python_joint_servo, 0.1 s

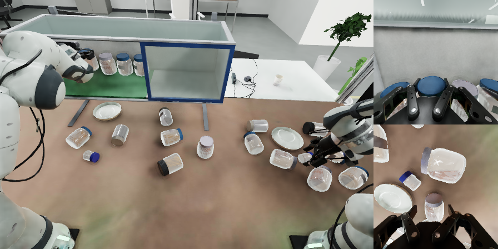R joints -14 -13 4 -164 44 152 64, 367 -561 112, 16 29 -94, -91 41 -3, 88. L joints -29 36 44 -90 -153 148 132, 872 620 382, 99 -7 -10, -7 -100 1, 70. Camera -144 34 822, 71 -1 -71, 2 -100 3
right.servo_j([-0.242, -0.219, 0.073, -2.869, 0.767, 2.659, 1.121])
right.gripper.move(0.088)
left.servo_j([-0.506, 0.637, 0.764, -1.577, -2.662, 2.589, 2.304])
left.gripper.move(0.070)

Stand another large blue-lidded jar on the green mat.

left.servo_j([-0.481, 0.693, 0.758, -1.549, -2.713, 2.537, 2.325])
left.gripper.move(0.060)
